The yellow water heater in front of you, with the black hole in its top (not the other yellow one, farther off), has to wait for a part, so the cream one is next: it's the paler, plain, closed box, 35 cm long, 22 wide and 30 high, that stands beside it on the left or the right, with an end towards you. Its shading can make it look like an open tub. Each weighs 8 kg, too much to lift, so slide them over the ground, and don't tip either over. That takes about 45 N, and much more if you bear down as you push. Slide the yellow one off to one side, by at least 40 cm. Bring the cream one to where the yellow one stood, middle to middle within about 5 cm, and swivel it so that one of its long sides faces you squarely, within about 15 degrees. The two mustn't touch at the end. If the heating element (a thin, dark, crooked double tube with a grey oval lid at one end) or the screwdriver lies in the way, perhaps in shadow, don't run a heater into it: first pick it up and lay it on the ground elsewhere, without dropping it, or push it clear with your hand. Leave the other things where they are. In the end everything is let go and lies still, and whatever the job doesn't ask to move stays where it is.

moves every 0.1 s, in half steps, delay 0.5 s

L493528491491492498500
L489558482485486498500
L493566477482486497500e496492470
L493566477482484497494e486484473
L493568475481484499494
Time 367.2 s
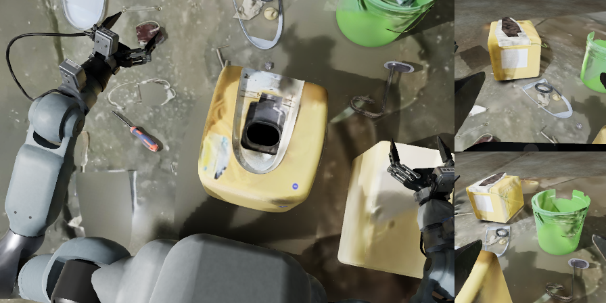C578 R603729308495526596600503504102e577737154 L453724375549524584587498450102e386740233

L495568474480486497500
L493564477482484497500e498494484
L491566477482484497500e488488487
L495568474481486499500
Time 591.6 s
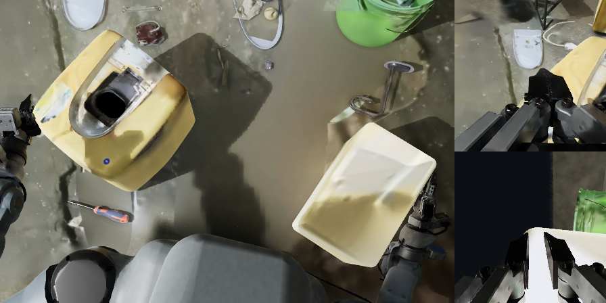C578 R642791297517458589508591542016e583756193 L380752341498542591600500502000e371680192

R462504526498488501500
R460504528500488500500
R460504528500488500500
R459504531500486500500
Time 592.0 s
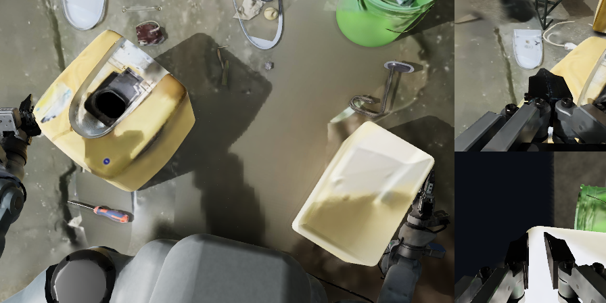C578 R641791298515457589508590542016e584755193 L380752341498542591600500502000e371680192

R457504533500486500500
R457506533498486499500
R459504532498486499500
R459504532496486499500
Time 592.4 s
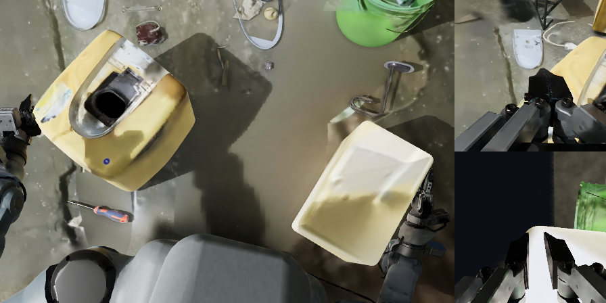C578 R640791299514457589507590543016e585755194 L380752341498542591600500502000e371680192

R457504533496486501500
R456504534496486501500
R456504534496486499500
R456504534496486499500
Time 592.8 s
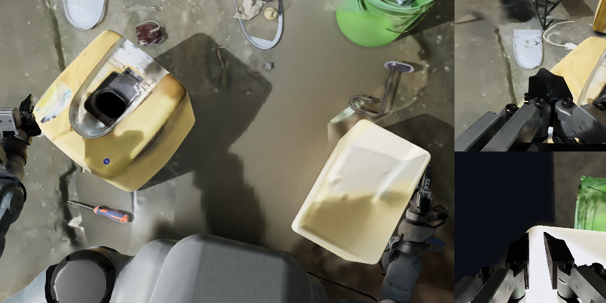C578 R639791302511457590506590543015e586755196 L380752341498542591600500502000e371680192

R456504534496486499500
R455504532496486499500e511494501
R454504534496486501500e512494505
R500500500500500500500
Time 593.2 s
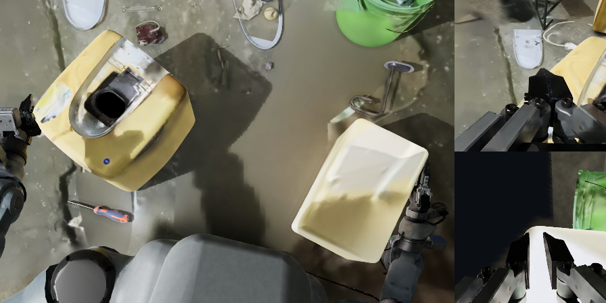C578 R637791304508459591504591541015e587755196 L380752341498542591600500502000e371680192

R500500500
R495500505
hold
hold
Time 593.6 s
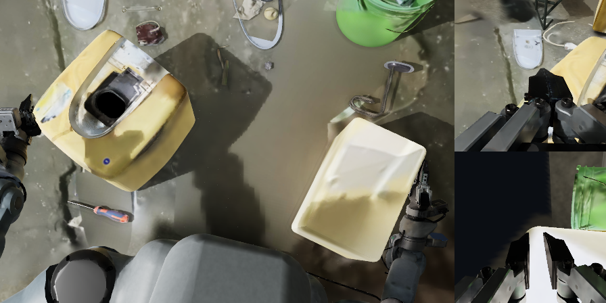C578 R637791305506459591503591540015e587754196 L380752341498542591600500502000e371680192

hold
hold
R504502507499500502500
R508504514496502501500
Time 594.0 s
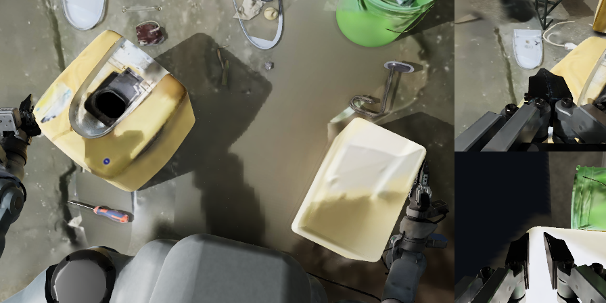C578 R637791305506460591503592540015e587754196 L380752341498542591600500502000e371680192

R491502519498498501500
R470496519502494499500
R465496516502492499500
R461496517502490501500
R459498518501490502500
R457498518500490500500
R459498516502490499500e506498500
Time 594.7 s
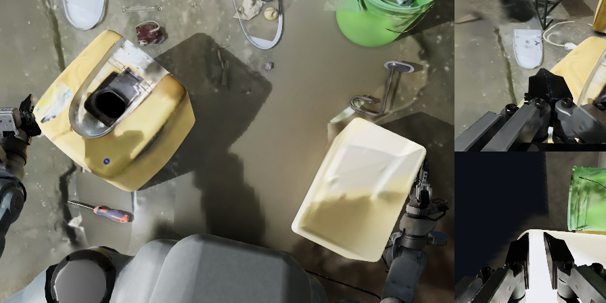C578 R637792307506461592503592538015e587754197 L380752341498542591600500502000e371680192

R459498516502490499500e507496502
R459500516500488500500
R459500516500490500500
R459500518501490502500
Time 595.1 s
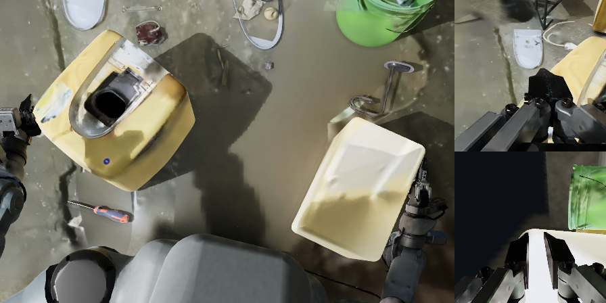C578 R636792307506461592502592539016e587754197 L380752341498542591600500502000e371680192

R459502518501490502500
R458502520502488499500
R459502522502488499500
R459502522500488500500
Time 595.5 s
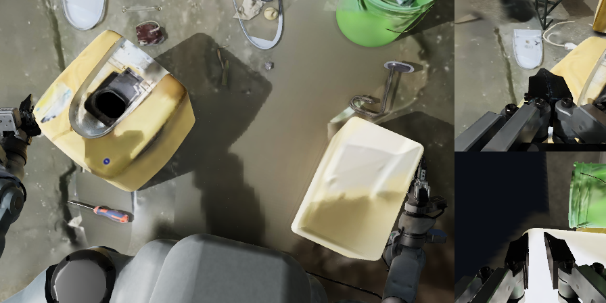C578 R635791308505461592502592539016e589754197 L380752341498542591600500502000e371680192

R459502522500488500500
R457502525500488500500
R455502525500486500500
R457502525498486501500e510496512
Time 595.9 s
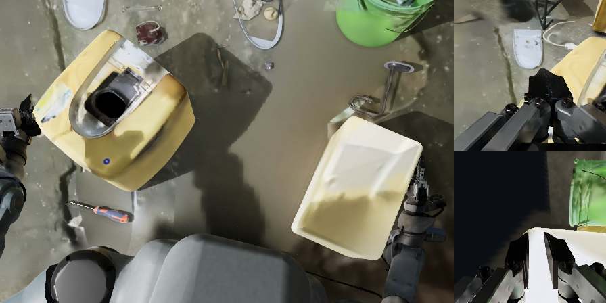C578 R634791309503461592501592539016e589754197 L380752341498542591600500502000e371680192

R457504525498486501500e512496511
R455504525498486501500
R454502528498488501500
R455502525496488499500
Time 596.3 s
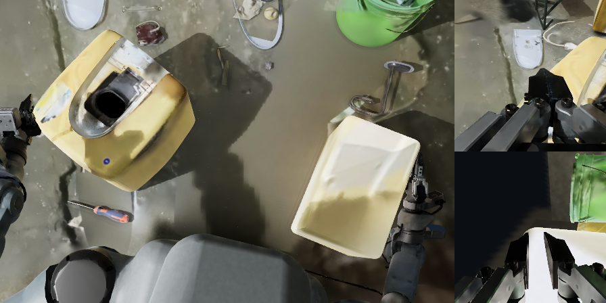C578 R633791311501460592500592540016e590754199 L380752341498542591600500502000e371680192

R455502525496486499500
R457502523498486501500
R455502523498486501500
R453502526496486499500
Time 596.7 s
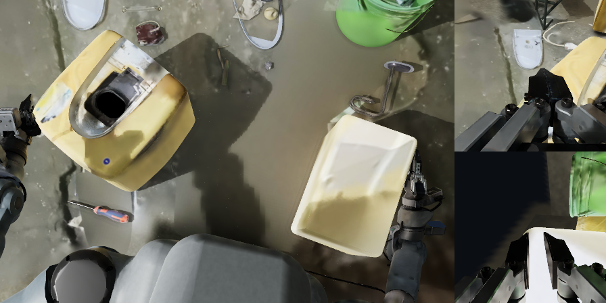C578 R631791313498461592498592539015e592753200 L380752341498542591600500502000e371680192

R453502524496486499500
R451502525498486501500
R453502524500486500500e511496516
R453502524500486500500e513494517
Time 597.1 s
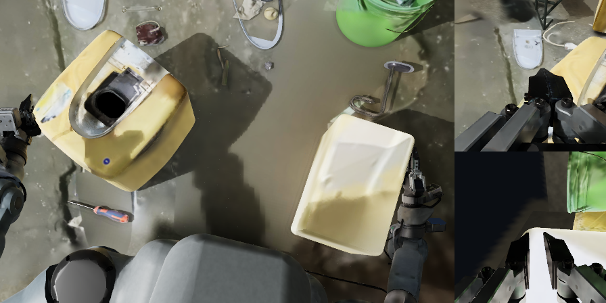C578 R630791315495463593497593537015e592752200 L380752341498542591600500502000e371680192

R454504521500486500500
R500500500500500500500
R500500500500500500500
R494500502
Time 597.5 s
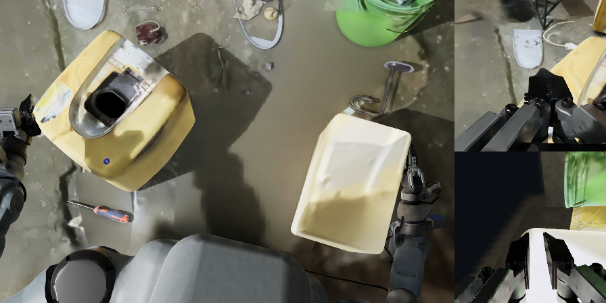C578 R628791317492465593496594535015e593752201 L380752341498542591600500502000e371680192

R496500501
R496500501
R496500501
R478500504500496500500
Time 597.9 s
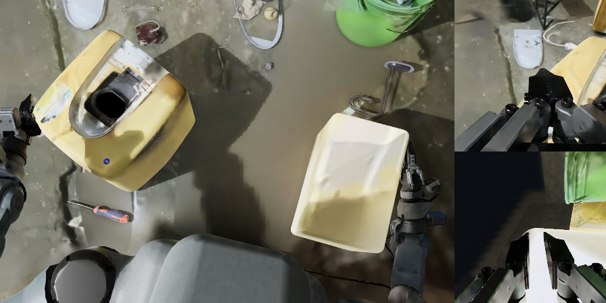C578 R627791318490465593495594535015e595751203 L380752341498542591600500502000e371680192

R463502509498492499500
R459502510498490501500
R453502509500490500500
R451502510501490502500
R449502510501488502500
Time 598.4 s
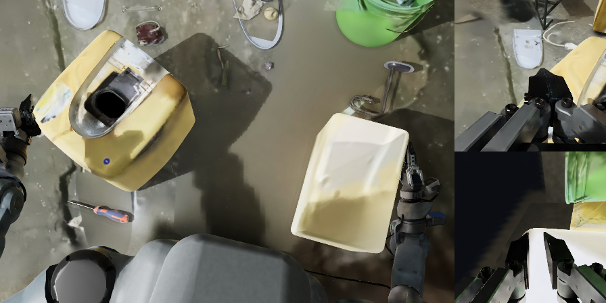C578 R627791318490464593495593535015e595751202 L380752341498542591600500502000e371680192

R450504508501488502500
R450504508501490502500
R452506507501490502500
R452506507501488502500e505498505
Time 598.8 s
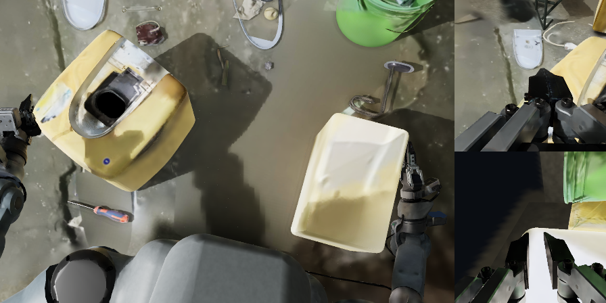C578 R626791318489465593496594534016e595751201 L380752341498542591600500502000e371680192

R451506510501488502500e508496506
R451508512498488501500
R455508511498488501500
R455508511498488501500
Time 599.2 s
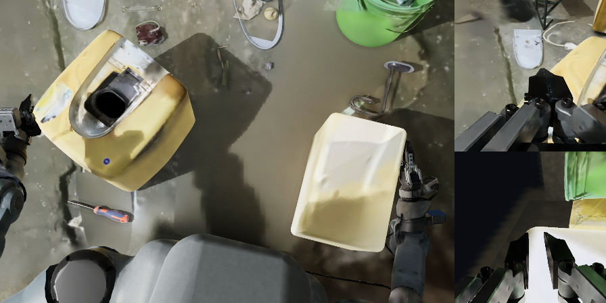C578 R625791319488465593496594535016e595751202 L380752341498542591600500502000e371680192

R452508514498488501500
R450508514498488501500
R449508517500486500500
R447508517500486500500
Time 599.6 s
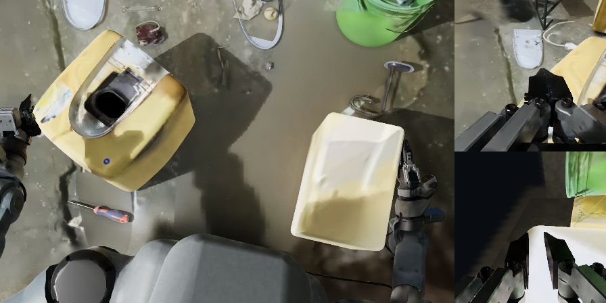C578 R623790320486464592494593535016e597750203 L380752341498542591600500502000e371680192

R447508519498486501500
R447508519498486501500
R445508520498486501500
R447508517496486501500
